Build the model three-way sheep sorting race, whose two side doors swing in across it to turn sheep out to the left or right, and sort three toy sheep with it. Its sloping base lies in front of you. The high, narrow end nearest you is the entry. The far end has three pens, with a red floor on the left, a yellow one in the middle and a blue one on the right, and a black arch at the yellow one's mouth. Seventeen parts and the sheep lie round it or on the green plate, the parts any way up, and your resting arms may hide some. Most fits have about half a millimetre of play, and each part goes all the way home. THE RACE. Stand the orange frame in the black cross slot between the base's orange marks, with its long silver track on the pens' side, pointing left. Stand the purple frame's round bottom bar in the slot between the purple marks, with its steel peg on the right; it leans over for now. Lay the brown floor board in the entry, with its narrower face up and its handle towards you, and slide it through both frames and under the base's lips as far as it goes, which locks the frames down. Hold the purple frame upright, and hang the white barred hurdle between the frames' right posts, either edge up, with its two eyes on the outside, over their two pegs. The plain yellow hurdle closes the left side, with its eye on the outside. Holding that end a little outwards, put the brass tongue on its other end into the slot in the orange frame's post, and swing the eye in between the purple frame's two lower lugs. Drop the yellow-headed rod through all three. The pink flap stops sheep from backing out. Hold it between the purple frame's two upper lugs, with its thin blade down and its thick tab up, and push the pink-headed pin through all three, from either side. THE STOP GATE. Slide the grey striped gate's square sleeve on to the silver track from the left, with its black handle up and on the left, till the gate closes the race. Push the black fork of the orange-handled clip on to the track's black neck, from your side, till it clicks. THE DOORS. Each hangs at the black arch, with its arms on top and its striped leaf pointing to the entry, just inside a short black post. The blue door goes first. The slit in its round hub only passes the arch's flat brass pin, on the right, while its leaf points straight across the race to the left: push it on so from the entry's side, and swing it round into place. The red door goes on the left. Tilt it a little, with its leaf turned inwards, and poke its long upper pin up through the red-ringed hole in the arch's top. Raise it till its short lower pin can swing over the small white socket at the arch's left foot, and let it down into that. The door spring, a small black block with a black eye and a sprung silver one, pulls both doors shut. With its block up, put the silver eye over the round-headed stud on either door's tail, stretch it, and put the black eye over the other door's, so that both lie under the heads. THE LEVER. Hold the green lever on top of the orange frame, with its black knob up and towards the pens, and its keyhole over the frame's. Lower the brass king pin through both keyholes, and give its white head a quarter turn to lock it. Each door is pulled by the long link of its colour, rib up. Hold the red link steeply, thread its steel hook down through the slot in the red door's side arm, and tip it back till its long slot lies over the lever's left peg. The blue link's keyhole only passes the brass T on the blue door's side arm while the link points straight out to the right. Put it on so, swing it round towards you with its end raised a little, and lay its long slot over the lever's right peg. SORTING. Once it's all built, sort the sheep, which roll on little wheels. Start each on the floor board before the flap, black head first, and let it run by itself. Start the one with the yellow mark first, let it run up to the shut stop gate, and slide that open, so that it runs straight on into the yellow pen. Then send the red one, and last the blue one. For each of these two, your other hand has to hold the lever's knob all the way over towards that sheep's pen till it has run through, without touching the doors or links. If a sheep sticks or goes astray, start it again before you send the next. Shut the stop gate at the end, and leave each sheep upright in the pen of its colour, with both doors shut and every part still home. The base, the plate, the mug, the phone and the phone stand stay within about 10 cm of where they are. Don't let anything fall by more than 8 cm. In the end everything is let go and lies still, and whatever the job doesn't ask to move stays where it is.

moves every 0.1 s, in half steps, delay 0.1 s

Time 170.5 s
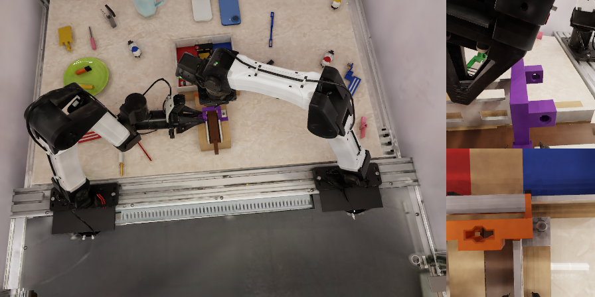C574 R494708350497597525599501511015 L484710335599513510512486402024

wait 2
R501470492 L480504498
R501442484 L462504499497500504500
R500422480 L449506499
R496430487 L440502526497488506500
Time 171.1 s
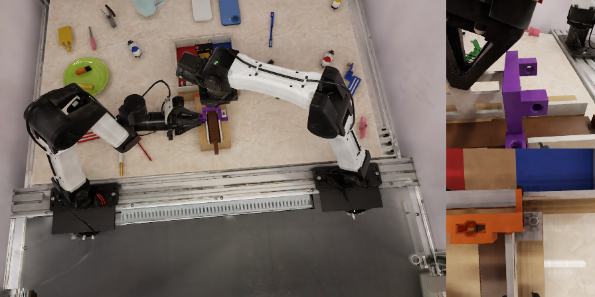C574 R495704350498597524599500510015 L481711333599515509511484402024

R498456487 L436504549497480508500
R504478491 L442510552494478509500
R501482494 L442516562492474511516
R494480497 L445522567490472512516
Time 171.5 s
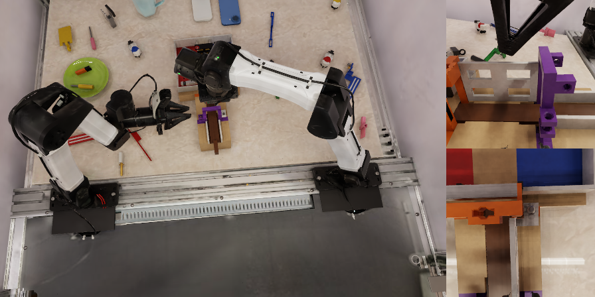C574 R496701348499597523599499510015 L474709340597515518520484403026

R492480499503498505500 L443526575489468514511
R492480499503498507500 L438524582489466516500
R492484501503498505500 L437520590491462517500
R496488501 L437514590493462515500
